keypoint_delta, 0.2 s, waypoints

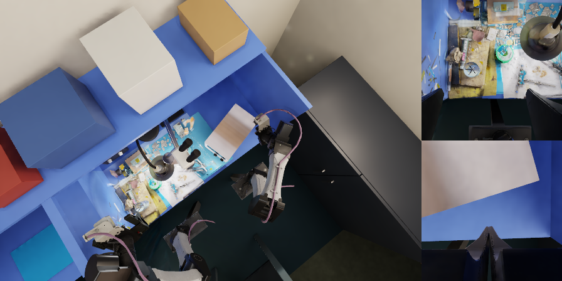R 244 1003 203, -38 74 56, 82 -1 57, 0. L -302 740 -173, -45 64 62, 80 -1 59, 87. Camera 1139, 0 99 16, 100 0 0

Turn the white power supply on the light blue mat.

R504506506492496499491497500 L500500500501500500501501500
